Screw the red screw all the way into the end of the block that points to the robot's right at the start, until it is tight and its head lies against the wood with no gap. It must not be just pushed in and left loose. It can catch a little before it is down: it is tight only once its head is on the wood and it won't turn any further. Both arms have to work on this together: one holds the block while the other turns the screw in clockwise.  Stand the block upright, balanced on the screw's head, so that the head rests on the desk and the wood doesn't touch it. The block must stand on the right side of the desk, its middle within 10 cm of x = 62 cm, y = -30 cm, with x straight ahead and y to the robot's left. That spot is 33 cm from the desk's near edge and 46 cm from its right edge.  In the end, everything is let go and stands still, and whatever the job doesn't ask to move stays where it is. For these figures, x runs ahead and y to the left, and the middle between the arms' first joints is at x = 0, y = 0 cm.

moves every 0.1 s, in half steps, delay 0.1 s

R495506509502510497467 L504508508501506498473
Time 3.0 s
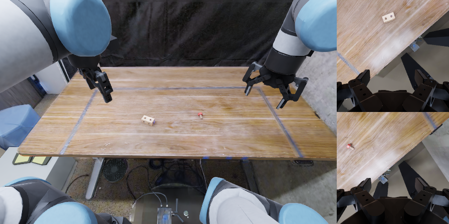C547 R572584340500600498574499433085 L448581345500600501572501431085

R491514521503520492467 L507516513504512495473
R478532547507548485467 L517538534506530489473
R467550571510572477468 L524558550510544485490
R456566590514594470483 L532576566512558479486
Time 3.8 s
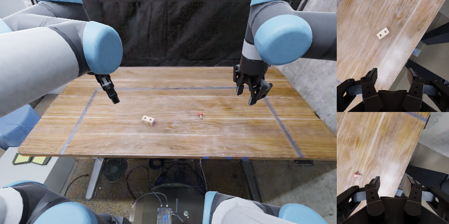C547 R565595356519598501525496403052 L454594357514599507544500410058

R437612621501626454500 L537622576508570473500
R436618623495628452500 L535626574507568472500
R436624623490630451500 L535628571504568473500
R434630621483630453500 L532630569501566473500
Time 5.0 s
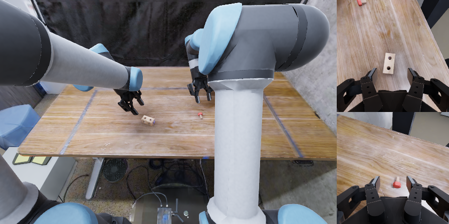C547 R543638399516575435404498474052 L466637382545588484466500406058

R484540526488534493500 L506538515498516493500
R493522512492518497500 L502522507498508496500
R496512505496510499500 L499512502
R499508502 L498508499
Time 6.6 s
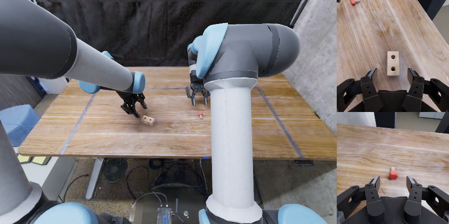C547 R542647399510570429401500486052 L468645384546587481461500408058

R503558448501486498488 L536574480500500500488
R504546457501490498488 L531562484500500500488
R502534466502494501490 L527550486
R502520478 L519532489
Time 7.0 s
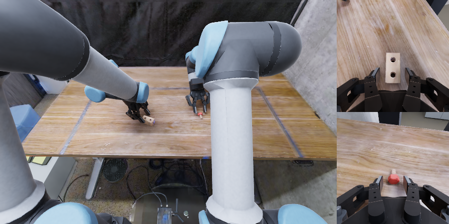C547 R542654393514570430402500481040 L472653382546587481461501408046

R500510487 L513520493
R499502494 L509512495
R498500496 L507506495
L505504497
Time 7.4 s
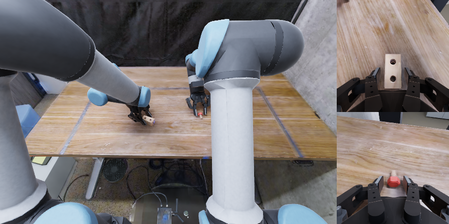C547 R542655392514571431402500480040 L473655382546587481461501408046

L504504495
L502502497
hold
hold
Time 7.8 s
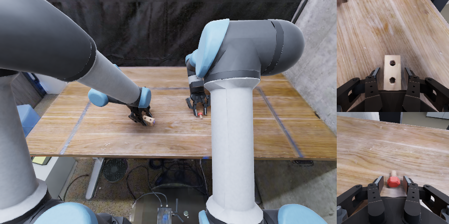C547 R542655392514571431402500480040 L474655381546587481461500408046

hold
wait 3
R500500497500498500460 L499498502500500500460
R500500497500498500460 L499498502500500500460
R500500497500498500460 L499498502500500500460
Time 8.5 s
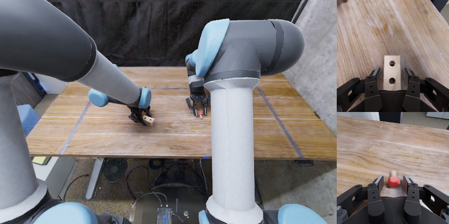C547 R542655392514571431402500480040 L474655381546587480460500408046

hold
R500496500498500499474 L499498502500500500467
R500492503498500499477 L499498502500500500472
R500494503498500499477 L499500502500500500472
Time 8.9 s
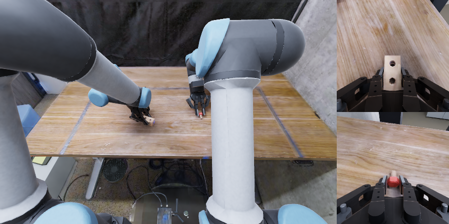C547 R542654392514571431402499480023 L474655381546586480460500408028

R500494503501500498477 L499500502500500500472
R500496503
R499498504
R499498504
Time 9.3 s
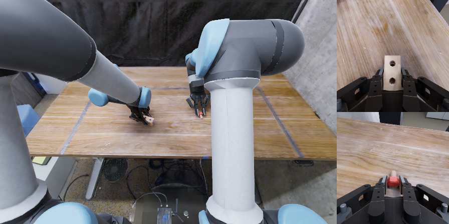C547 R543654392514571431402500480023 L473655381546586480460500408028

R500496503
R500496503
R499496502
R499482502 L500496500
R499470502 L500492500
R499448502505486504490 L503476500
R499430504511474506490 L504460501501498498490
R498420509523448510490 L513448503502494491490
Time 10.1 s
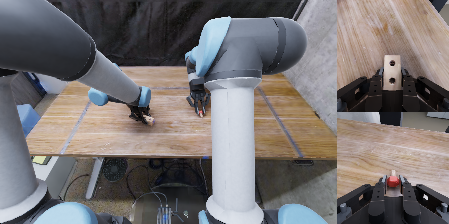C547 R543650393516572432403500477023 L473654381546586480460500408028

R497418510533426513490 L523440506501490486490
R497418513540406517490 L537438509502484476490
R496420515545396518490 L545438511501478470490
R496420515546388519490 L552440511500474464490
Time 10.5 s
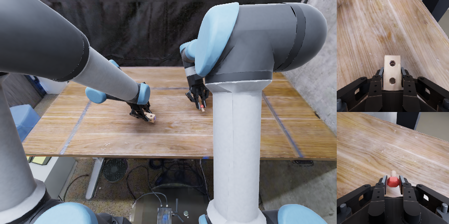C547 R542640394530582451415500448023 L477647382553583483465503406028

R493420515549386519490 L557440512500472462490
R493420515547384522490 L557440512501472460490
R492420514544384528490 L560440512500472459490
R490420513537384534490 L558442511500472459490
